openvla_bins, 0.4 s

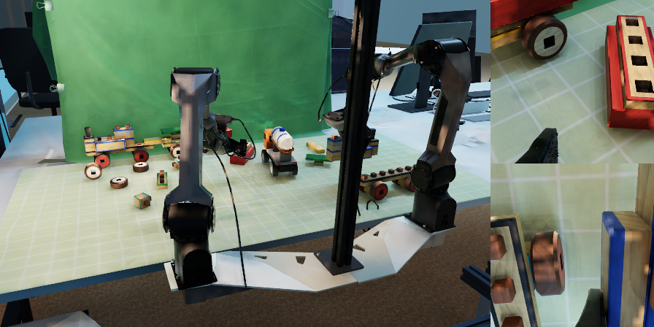R 320 -42 1185, 1 93 37, -33 -35 88, 63. L -57 -51 1285, 20 8 98, 97 11 -20, 96. Camera 499, 0 -93 -36

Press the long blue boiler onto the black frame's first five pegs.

166 125 130 128 122 127 131 128 128 128 128 128 128 247
